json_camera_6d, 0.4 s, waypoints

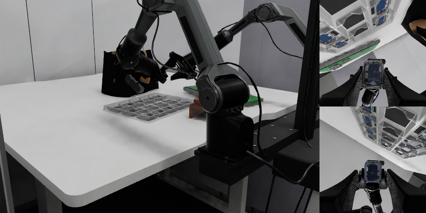R 34 -129 1129, -79 48 -39, 62 66 -43, 49. L 3 -121 1095, 48 15 86, -61 -65 45, 37. Camera 302, 0 -96 -27
{"right": {"position": [0.034, -0.129, 1.129], "rotation": [-0.045, 0.580, 0.813, 0.616, 0.657, -0.435], "gripper": 0.049}, "left": {"position": [0.003, -0.121, 1.095], "rotation": [-0.629, 0.746, 0.217, -0.612, -0.648, 0.453], "gripper": 0.037}}

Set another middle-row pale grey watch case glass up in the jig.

{"right": {"position": [0.013, -0.117, 1.119], "rotation": [-0.032, 0.587, 0.809, 0.615, 0.649, -0.447], "gripper": 0.050}, "left": {"position": [0.003, -0.121, 1.095], "rotation": [-0.629, 0.746, 0.217, -0.612, -0.648, 0.453], "gripper": 0.031}}
